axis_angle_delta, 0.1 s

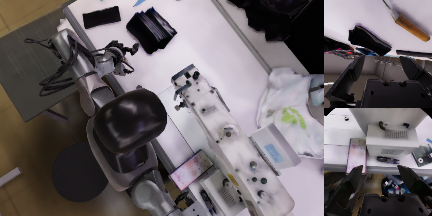R 76 -264 93, 67 6 -74, 9 -100 0, 81. L 173 352 72, 64 45 -62, -69 69 -22, 82. Camera 55 -92 1051, 10 16 -98, 85 -53 0

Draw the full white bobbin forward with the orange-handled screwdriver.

right position: 0.0 0.0 0.0; gripper: 8.2
left position: -1.4 -0.7 -0.5; rotation: 0.27 0.40 -0.88 10.3
